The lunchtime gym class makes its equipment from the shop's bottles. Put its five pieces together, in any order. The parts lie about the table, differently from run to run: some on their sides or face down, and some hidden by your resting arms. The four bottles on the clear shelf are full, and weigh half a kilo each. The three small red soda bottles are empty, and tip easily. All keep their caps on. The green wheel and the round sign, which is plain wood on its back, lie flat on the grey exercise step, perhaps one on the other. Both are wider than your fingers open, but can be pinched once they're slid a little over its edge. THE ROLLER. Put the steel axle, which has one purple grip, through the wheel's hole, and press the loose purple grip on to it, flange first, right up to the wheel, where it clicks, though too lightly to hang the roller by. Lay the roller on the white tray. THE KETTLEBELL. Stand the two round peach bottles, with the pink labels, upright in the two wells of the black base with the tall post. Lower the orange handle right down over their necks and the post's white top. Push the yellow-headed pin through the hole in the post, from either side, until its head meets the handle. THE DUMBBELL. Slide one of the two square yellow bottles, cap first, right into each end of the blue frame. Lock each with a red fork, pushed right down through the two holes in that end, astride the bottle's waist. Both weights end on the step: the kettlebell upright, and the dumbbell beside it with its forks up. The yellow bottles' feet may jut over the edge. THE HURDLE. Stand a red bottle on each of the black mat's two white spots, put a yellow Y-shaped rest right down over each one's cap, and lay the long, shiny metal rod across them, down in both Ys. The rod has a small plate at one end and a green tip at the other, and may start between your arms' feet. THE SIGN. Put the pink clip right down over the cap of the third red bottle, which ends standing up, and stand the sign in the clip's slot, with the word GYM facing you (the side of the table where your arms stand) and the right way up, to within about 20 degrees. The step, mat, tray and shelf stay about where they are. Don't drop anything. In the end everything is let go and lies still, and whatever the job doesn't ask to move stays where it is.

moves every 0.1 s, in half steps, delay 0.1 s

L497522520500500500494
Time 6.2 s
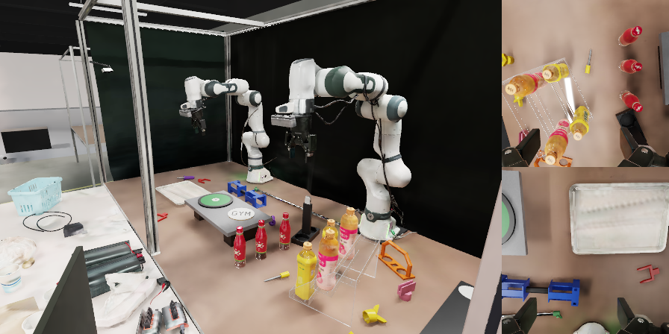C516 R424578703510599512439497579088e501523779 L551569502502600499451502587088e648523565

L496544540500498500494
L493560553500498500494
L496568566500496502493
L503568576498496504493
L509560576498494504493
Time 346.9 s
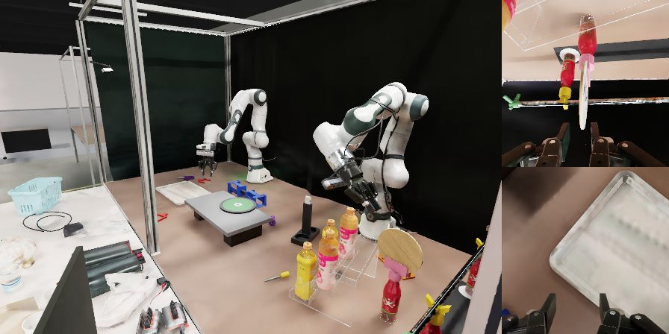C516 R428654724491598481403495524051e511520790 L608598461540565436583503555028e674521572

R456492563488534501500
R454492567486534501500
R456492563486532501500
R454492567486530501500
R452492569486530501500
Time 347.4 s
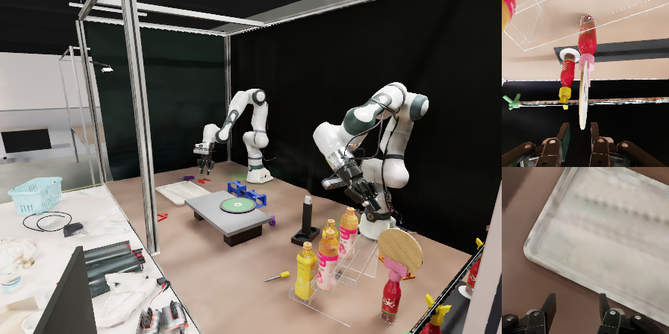C516 R421656739488596477411500545051e511520793 L608598461540565436583503555028e674521572

R452492569486530501500
R448492573488530501500
R448494575488530501500
R445494578488528501500
R455494555492520500500
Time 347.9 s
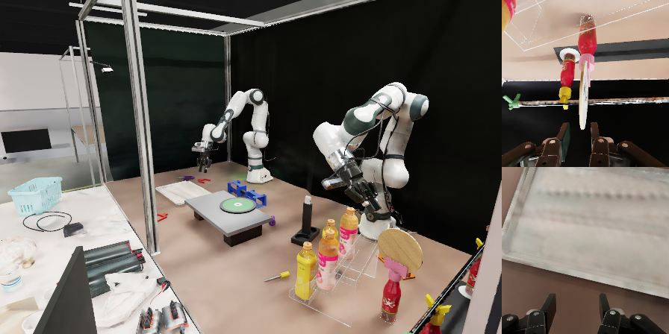C516 R415657754485595471422507563051e510520796 L608598461540565436583503555028e674521572

R451496555492518500500
R445498557492520498500
R438500570492522498500
R441500556494516498500
R438502562496514496500
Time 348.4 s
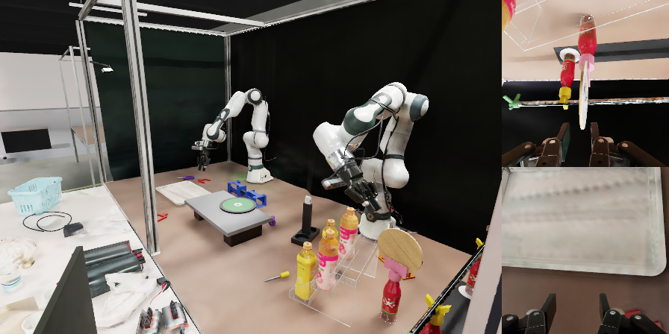C516 R410657766482593468433512573051e509521799 L608598461540565436583503555028e674521572

R434504566496516496500
R427506579496518496500
R434506564498512498500
R432506568498512496500
R430508572498512496500
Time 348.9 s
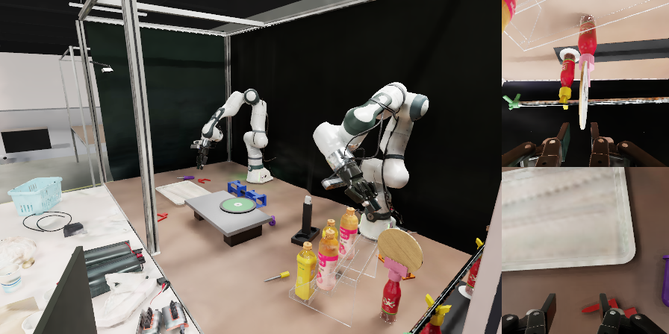C516 R405659778480592465441518579051e505521798 L608598461540565436583503555028e674521572

R427508583496514496500
R434508568500510498500
R432510574500508498500
R431512576500508498500
R427514585500510496500
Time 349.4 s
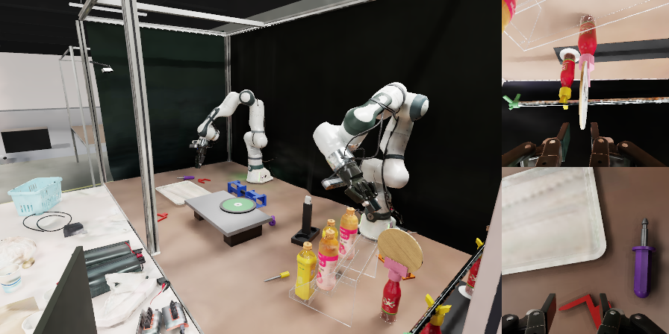C516 R399660790479590463449522583051e498522797 L608598461540565436583503555028e674521572

R434512572502506498500
R436516568502506498500
R439518558502504498500
R441518556502504498500
R445518553
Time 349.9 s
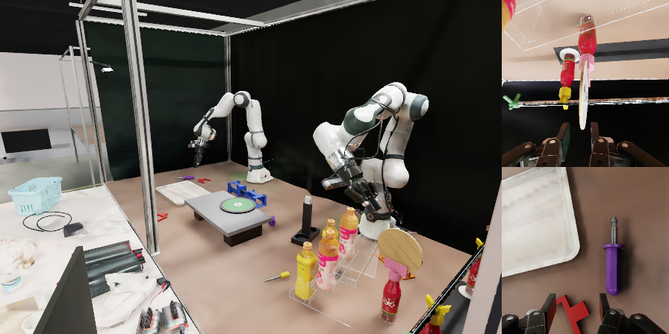C516 R393662801478589461454526585051e489524794 L608598461540565436583503555028e674521572

R449516547504502498500
R452516537
R456516529
R457516525
R459516523
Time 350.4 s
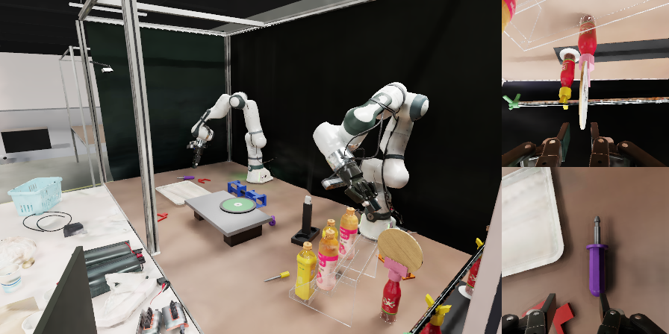C516 R389665806478589461457527586051e483527793 L608598461540565436583503555028e674521572

R459516523
R461516522504498500500
R463512518
R467508516
R469504512
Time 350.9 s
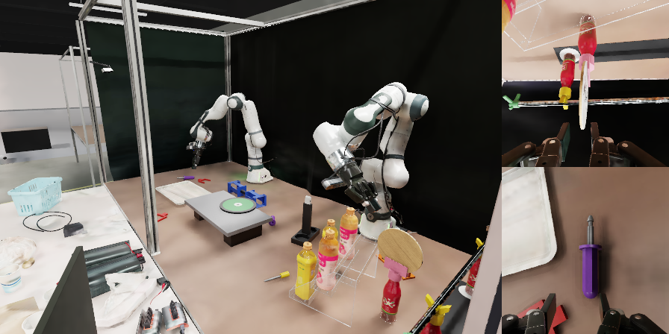C516 R387667808479590461457527586051e479528792 L608598461540565436583503555028e674521572

R469502510
R469502510
R471502510
R471502510
R471502510
R471502510
R471502510
R475504510
R482506507
